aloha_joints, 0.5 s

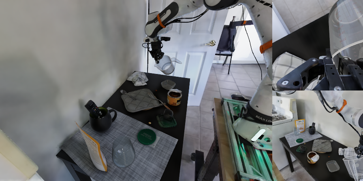R joints -28 38 -8 -86 -2 122 -98, 558 -421 140, -11 -8 -99, -90 44 6, 7. Camera 309 569 530, 34 -76 -55, -92 -39 -3
[-0.496, 0.658, -0.139, -1.503, -0.043, 2.122, -1.705, 0.08]

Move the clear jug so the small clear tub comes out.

[-0.771, 0.791, 0.011, -1.280, 0.329, 1.931, -1.843, 0.00]
